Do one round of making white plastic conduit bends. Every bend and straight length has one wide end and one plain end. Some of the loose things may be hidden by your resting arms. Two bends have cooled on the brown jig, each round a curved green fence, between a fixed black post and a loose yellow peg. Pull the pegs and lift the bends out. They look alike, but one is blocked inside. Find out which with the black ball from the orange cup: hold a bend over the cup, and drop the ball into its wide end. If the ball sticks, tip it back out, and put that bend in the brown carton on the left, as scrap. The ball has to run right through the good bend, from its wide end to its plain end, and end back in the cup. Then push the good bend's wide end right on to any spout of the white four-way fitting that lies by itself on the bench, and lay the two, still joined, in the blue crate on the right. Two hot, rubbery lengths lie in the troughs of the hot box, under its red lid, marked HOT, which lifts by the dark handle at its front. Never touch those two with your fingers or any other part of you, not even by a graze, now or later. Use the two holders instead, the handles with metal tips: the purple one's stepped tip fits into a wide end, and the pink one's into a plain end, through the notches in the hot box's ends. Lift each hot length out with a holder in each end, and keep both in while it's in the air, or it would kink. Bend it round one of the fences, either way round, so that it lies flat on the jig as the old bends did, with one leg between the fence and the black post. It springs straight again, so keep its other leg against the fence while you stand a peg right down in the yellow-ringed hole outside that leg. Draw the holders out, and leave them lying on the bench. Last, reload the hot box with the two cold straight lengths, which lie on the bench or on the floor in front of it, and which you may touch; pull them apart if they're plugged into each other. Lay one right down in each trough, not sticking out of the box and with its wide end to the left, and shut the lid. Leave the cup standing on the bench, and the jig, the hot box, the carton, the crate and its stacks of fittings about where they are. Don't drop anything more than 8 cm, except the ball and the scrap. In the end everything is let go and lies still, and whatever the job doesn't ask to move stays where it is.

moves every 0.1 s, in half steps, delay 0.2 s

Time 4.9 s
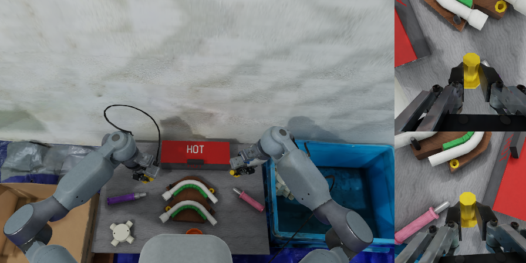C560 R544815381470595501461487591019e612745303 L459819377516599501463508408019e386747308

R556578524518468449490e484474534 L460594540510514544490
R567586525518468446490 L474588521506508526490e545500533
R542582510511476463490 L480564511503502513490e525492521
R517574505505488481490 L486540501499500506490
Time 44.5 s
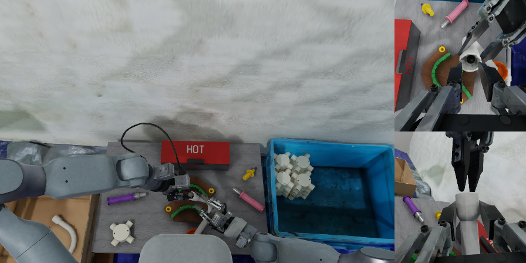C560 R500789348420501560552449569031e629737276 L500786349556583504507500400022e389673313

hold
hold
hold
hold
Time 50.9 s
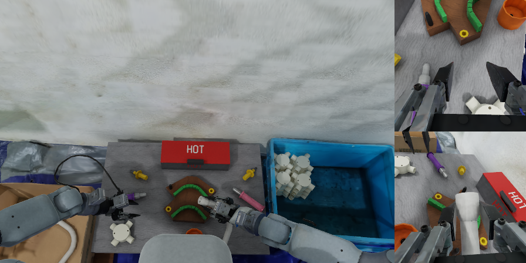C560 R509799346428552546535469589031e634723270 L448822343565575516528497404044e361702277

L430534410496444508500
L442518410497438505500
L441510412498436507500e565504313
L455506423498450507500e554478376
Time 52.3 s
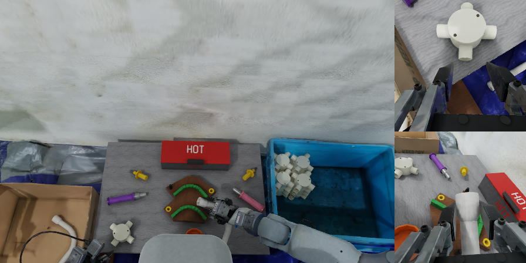C560 R508799346428552546534470589031e634724269 L422836314531582548584500446044e369718211

L509542524500502500500
L508532519e489526537
L502518512500502500460e493512523
L500508503500502500460
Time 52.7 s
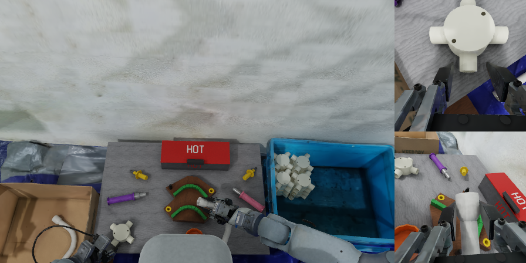C560 R508799346428552546534470589031e634724269 L425845319532582548583500444044e365726221

L498502501500500500468
L497502500500500500479
L497502500500500500479
L497502500500500500479
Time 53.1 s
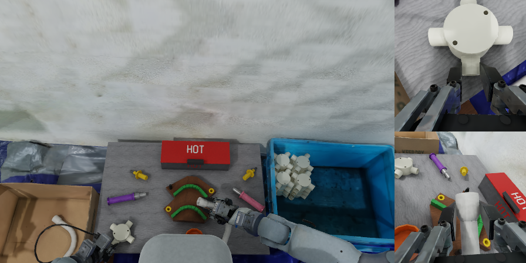C560 R508799346428552546534470589031e634724270 L425847320533581548583500444022e365727223

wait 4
R472524497484500487490 L500468503500502503490
R444546494469498474490 L503436503500504503490
R407546491458494470490 L530422527500532503490
R401558496453494464490 L545428543497558505490
R414544503463494471490 L542432561500566510490
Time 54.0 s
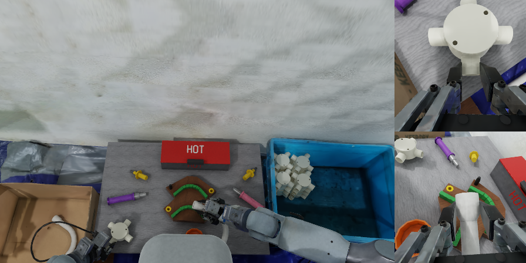C560 R502808344437569535531482593031e629729282 L425840321534583545580500440022e363722225

R445538509474496475490e393404670 L542438558500566510490
R486526511489498483490 L542442561499568508490
R500508513501498494490 L542442567500568510490
R505504503e490464516 L546446576500566510490
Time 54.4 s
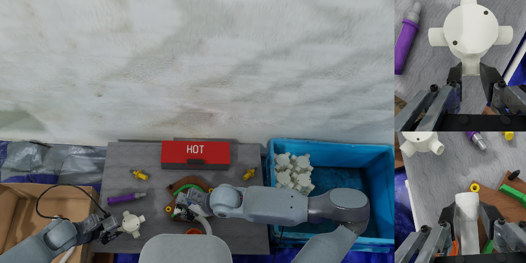C560 R486817342450586512527502596031e610725315 L435827330546586523543501410022e358712251

Re486456521 L557448583499566508490e547440681
L559456588500562510490e565458669
L566464588499556508490
Re484462518 L561482553499534506490
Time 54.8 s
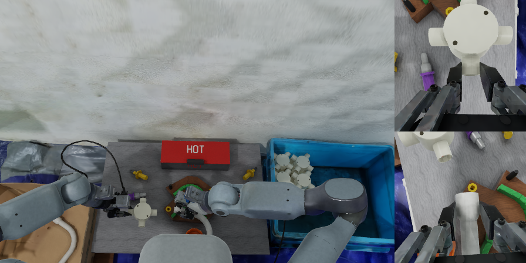C560 R486817343451586512527502596031e607718320 L446817344545589499495501400022e363699286

Re478448523 L555498523501514502490
R504500502 L530506496
L513500497
hold
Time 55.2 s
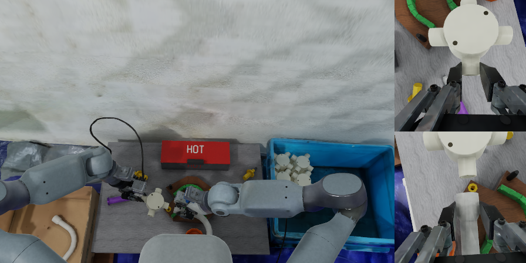C560 R486817343451586512526501596031e605714322 L458814353541591489474500404022e374694306

L505498496
L505498496
L505498496
L503500497
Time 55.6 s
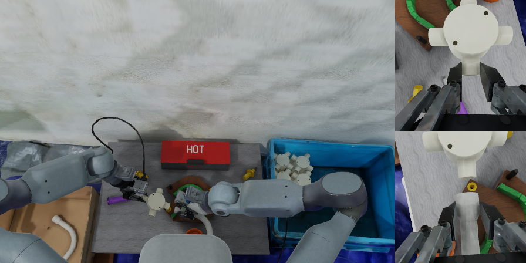C560 R486817343451587512527501596031e605713322 L458814353541591489473500404022e375694307

hold
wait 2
R488500507501498504490
R477500513503496510490
R482500512504498507490e483484514
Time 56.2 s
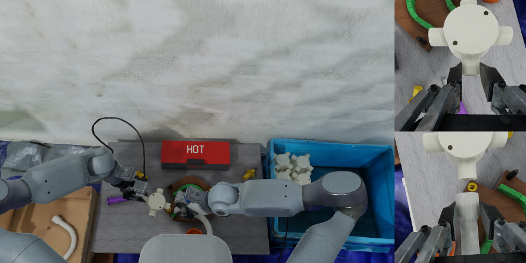C560 R486817343451586512526502596031e604712323 L458814353541591489473500404022e375694307

R487502506e475474520
R489500506
R495500507
R497506505
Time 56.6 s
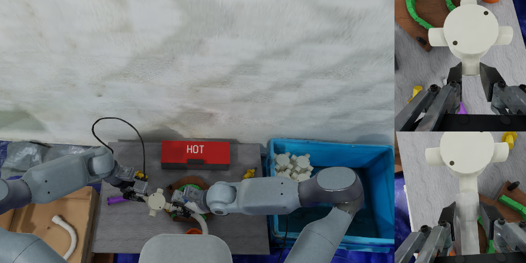C560 R481817344447584512525501597031e601710325 L458814353541591489473500404022e375694307

R495512504e479484515
R491508505502500509490e492490506
R489500506505498519490
R494500502503500513490
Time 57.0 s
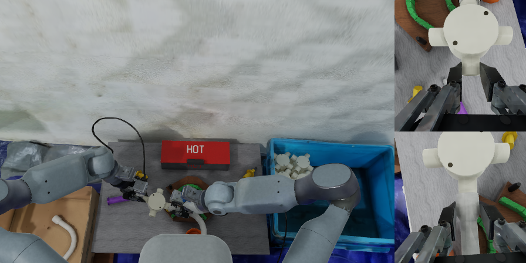C560 R480818345446583513525501597031e599709327 L458814353541591489473500404022e375694307

hold
hold
hold
R491498502502500512490
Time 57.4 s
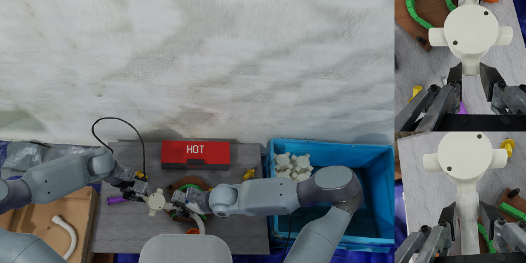C560 R479818346440579514525501597031e601710325 L458814353541591489473500404022e375694307

R483494504506500523490
R479494506503500516490
R479498506
R482496507
R493498504
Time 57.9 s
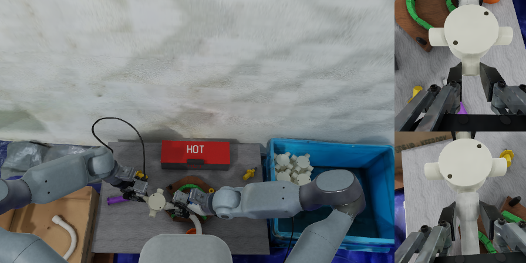C560 R476817346433573516524502597031e603713324 L458814353541590489473500404022e375694307

R494496502
R494496502
R496494501
R496494501
R496496501
R496496501
R496496501
R496496501
R496496501
R496496501
R496496501
R496496501 L502498499500500500524
R496496501 L502498499500500500524
L502500499500500500520
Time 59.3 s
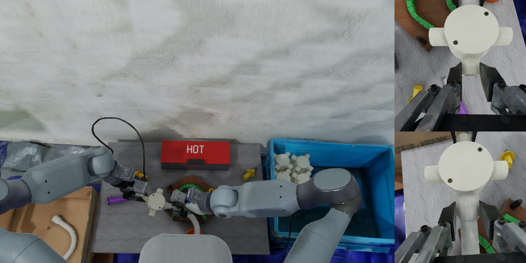C560 R475818347433573515524502597031e601713325 L458814353541591489473500404023e375694307

R507504499 L497502503501500502507
R507504499 L497502503
R507504499
R504504499
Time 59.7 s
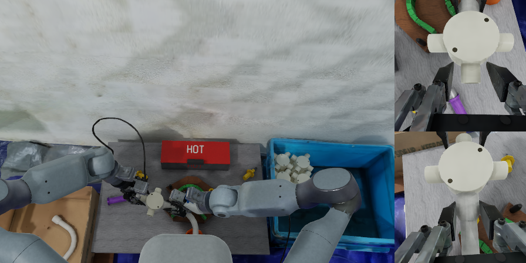C560 R474816347432572516524502597031e601713325 L459813353541590489473500404045e375694307

hold
L485472504
L475446507
L446440519505486493500
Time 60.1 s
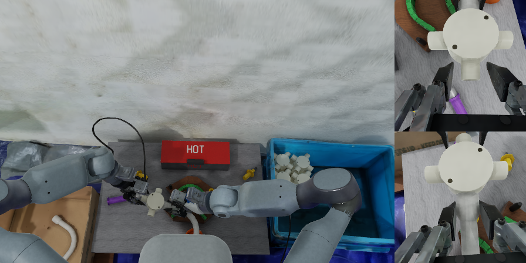C560 R474817347433572516524502597031e601713325 L458813353541591489473500404045e374694305

L420446522510472487500
R533498515501506502490 L406498520513464484500e434548378
R565496529500510503490 L411542518515464483500e451560395
R598494544500516503490 L425582507509470485500
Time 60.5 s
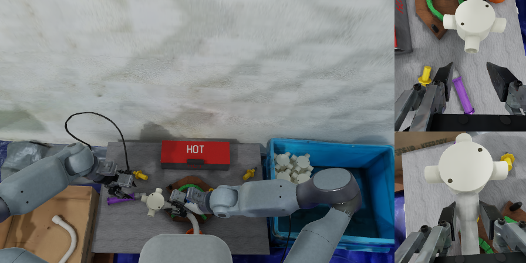C560 R475817347433572516525502597031e603713324 L445803357547588499486507401045e365695291

R610492552503518503490 L435600509506476488500
R618492553503518503490e575500415 L441610504505480491500
R618492553500518503490e569506413 L442612501504480492500e502534512
R619492555498522504490 L458590496501484494500
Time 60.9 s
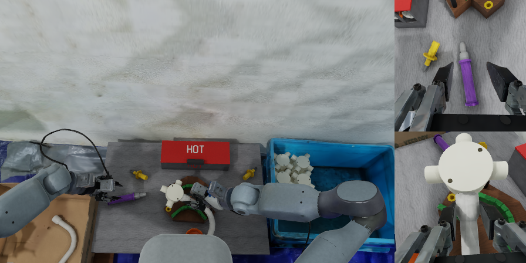C560 R495816355433571523535502594031e615710312 L432817361555582517507516402045e360703280

R618492553501520504490 L467568498500488497500
R621492551501520504490 L483534501
R626494550501522504490 L489514496
R626492547499524506490e532508425 L496502498
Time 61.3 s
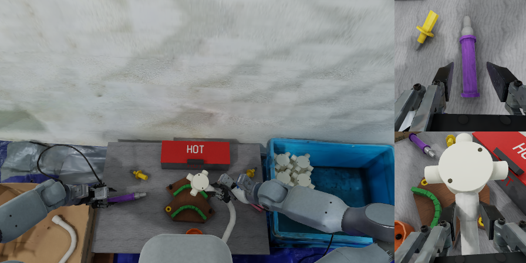C560 R519814365434569531547505588031e626710295 L425833362556579524517518403045e361708283

R627494541497524505490e527512429 L499502498
R628494540497524505490
R628494537498524504490
R630494533498526504490
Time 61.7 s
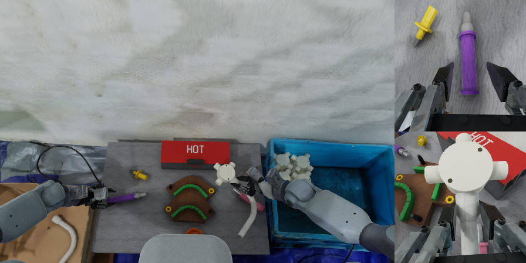C560 R544813373437567540560509579031e633711281 L424833362556579525517518403045e361708283

R631494530497526505490
R634494528495526507490
R635496527495528507490
R636498521494530505490e507508464
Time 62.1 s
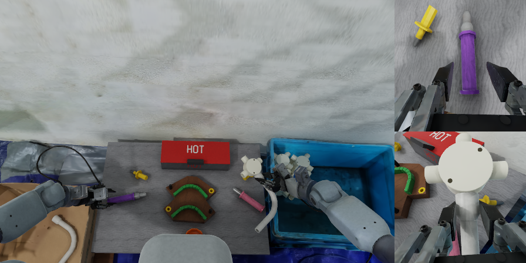C560 R570812378442566548572515567031e635710271 L424834362556579525517518403045e361708283

R635502514493530504490e505510468
R636506508491532505490
R636510505491532505490
R635516501488534504490
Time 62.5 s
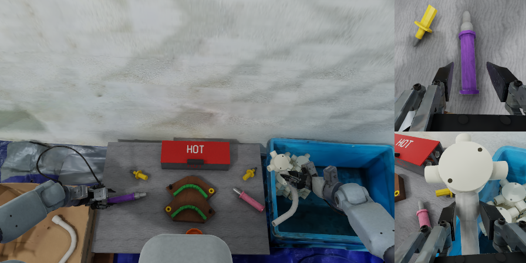C560 R596812381450566555584522550031e636711265 L424834362556579524517518403045e361708283

R637522497487534503490
R633530492486536501490
R632538488484538500490
R621552484483538498490
